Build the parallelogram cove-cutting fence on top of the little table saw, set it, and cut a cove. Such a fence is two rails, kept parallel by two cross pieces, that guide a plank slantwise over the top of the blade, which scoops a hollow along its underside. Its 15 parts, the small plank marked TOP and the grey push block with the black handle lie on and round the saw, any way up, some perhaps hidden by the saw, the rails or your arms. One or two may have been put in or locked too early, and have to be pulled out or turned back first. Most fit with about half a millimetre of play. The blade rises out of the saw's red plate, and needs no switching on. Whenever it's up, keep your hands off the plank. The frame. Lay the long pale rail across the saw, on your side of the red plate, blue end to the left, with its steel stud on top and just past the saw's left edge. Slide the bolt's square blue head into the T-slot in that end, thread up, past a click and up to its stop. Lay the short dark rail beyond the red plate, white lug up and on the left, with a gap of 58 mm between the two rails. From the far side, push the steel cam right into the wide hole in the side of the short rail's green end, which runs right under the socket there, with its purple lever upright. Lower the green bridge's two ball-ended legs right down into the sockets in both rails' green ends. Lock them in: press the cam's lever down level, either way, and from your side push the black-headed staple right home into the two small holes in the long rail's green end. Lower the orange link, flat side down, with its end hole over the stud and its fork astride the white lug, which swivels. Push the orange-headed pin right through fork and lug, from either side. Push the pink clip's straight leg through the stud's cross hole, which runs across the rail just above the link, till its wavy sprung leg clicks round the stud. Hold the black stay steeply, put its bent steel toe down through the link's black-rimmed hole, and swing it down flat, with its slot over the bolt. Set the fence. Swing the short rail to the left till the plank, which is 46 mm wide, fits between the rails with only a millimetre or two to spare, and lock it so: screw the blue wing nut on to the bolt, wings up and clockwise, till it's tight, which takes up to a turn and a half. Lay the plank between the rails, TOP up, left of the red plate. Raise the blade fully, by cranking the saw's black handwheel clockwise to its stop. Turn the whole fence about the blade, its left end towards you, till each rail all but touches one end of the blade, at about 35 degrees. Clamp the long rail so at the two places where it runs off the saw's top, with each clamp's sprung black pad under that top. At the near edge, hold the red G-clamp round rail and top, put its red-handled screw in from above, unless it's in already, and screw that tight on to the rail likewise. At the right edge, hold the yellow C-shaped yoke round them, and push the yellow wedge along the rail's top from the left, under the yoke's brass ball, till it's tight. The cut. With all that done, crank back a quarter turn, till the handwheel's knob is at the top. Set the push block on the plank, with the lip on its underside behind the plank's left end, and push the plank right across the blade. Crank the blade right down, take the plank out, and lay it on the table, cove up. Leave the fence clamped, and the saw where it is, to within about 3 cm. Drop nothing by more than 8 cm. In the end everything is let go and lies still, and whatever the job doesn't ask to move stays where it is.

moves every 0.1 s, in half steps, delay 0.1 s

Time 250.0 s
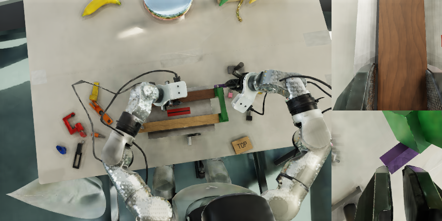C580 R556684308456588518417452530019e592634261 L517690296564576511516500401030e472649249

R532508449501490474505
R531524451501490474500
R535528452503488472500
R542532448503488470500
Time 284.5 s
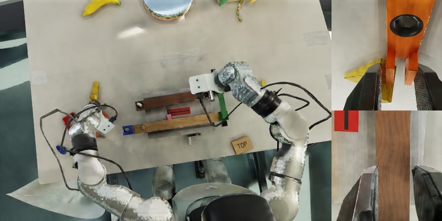C580 R531679300458591492480499598023e578634267 L436705293479585548423515438021e459642236

R490524499500500500520
R488534497500500500510
R490534497
R492526499
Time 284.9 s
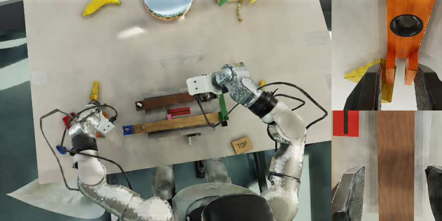C580 R529682299458590491480500598043e577636268 L436705293479585548423516438021e459642236

R492522499
R494522499
R496522498
R496522498
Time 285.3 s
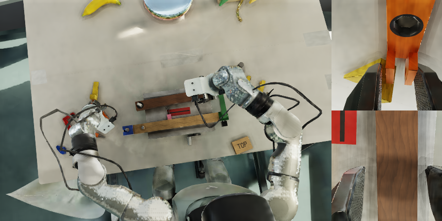C580 R528685299457590491481500598043e576637268 L436705293479585548423516438021e459642236

R496522498
R496520500
R500514500
R502510500
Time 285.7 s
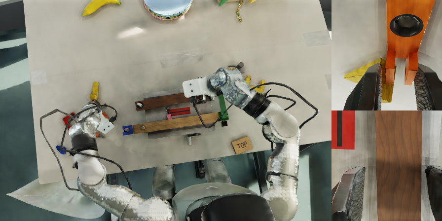C580 R527687298457590491481500598043e575639268 L436705293479585548423515438021e459642236

R502510498
R502508498
R502508498
R502506500
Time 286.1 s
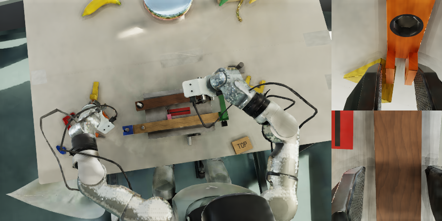C580 R527688298457590492481500598043e575639268 L436705293479585548423515438021e459642236

R502504500
hold
hold
R500500500500500500460
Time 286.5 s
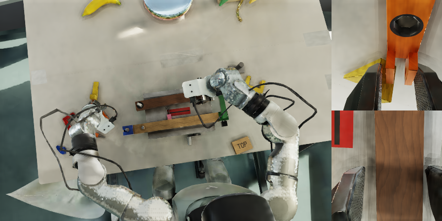C580 R527688298458590492480500598043e575639268 L436705293479585548423515438021e459642236

R500500500500500500460
R500500500500500500471
R500500500500500500471
R500500500500500500471
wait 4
R500500504500504500490
R499500506500510500490
R498500504500508500490
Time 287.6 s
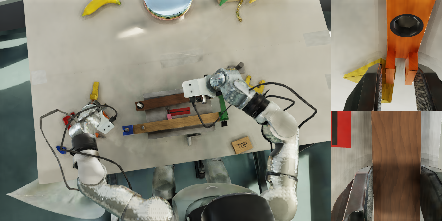C580 R527688299458590492481499598030e575639268 L436705293479585548423515438021e459642236

hold
hold
hold
hold
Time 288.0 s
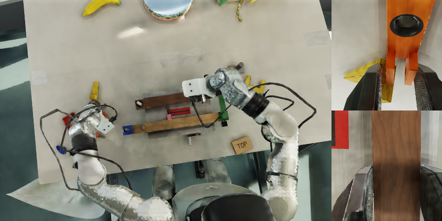C580 R527688299458590493483499598030e575639268 L436705293479585548423515438021e459642236

hold
hold
hold
hold
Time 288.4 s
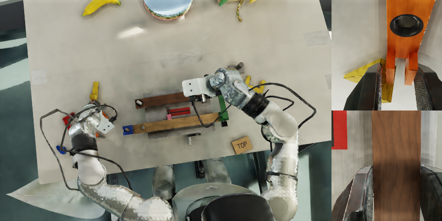C580 R527688299458590493484499599030e575639268 L436705293479585548423515438021e459641236

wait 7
L504470504
L509438507500504502490
L520408524502510502490
L530394539502512500490
L535394544500512500490
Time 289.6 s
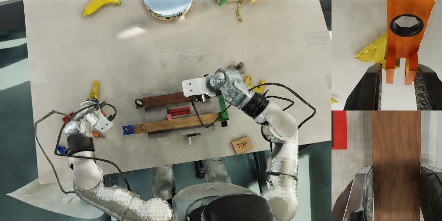C580 R527688299458590494484499599030e575639268 L438694295479586547420512441021e459636236

L530394539500512502490
L549410531500518504490
L566422523497524508490
L581454511497528508490
